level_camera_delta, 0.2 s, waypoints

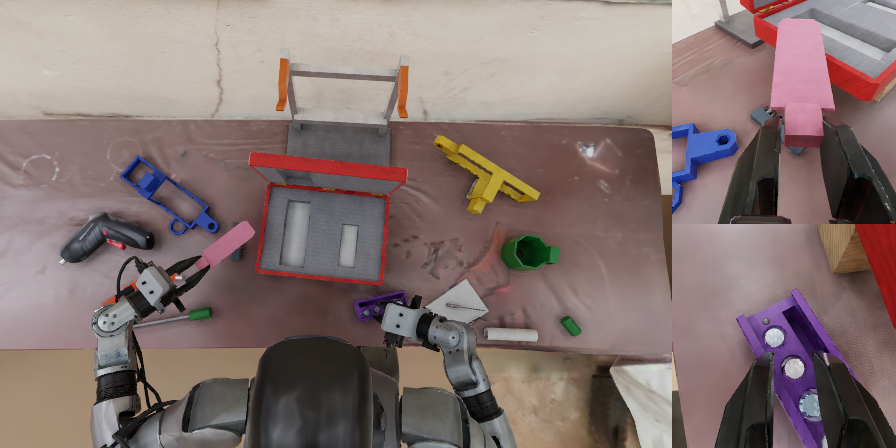R 106 816 -37, -69 69 23, 29 -2 96, 20. L -243 749 52, 72 35 59, 63 1 -78, 20. Camera 860, 2 98 17, 100 -2 0

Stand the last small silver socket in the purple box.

R500500499500500500498 L501500499501500500480
